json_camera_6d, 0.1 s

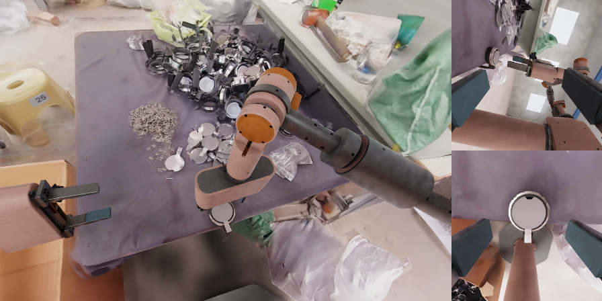R -1 124 489, -14 53 84, 93 -23 30, 76. L -247 101 398, 93 -16 33, 11 -73 -67, 76. Camera 575, 13 -54 -83
{"right": {"position": [-0.001, 0.124, 0.489], "rotation": [-0.351, -0.814, 0.463, 0.927, -0.230, 0.297], "gripper": 0.076}, "left": {"position": [-0.247, 0.101, 0.398], "rotation": [-0.350, -0.660, 0.665, 0.111, -0.734, -0.670], "gripper": 0.076}}

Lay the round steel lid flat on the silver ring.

{"done": true}
